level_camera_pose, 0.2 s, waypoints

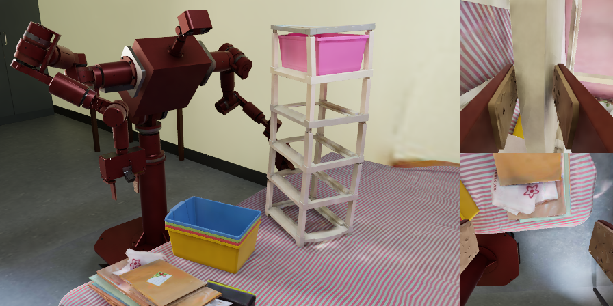R -346 603 1273, -1 100 2, -74 0 -67, 74. L 302 791 1919, 34 40 -85, 14 -92 -37, 22. Camera 1000, 0 34 94, 100 0 0
R414651568499600502426500433074 L576698730534540415514408463022

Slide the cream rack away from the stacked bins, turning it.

R413651568499600502426500433074 L574697726534538414514408464000
